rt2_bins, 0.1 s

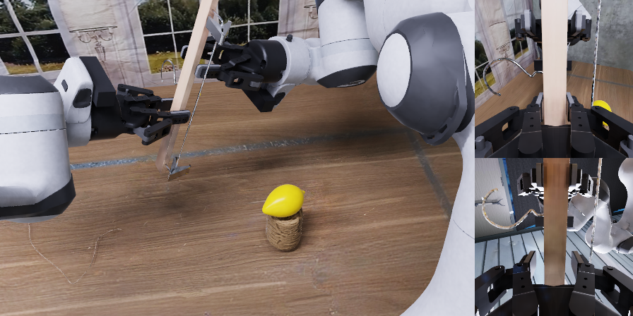R 515 -28 397, -30 88 36, -95 -33 0, 45. L 496 20 314, 30 -89 -35, -95 -33 1, 26. Camera -89 13 879, 63 -11 -77, -17 -99 0

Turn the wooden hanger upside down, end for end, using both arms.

0 128 126 126 126 128 128 119 128 128 128 128 128 128 254
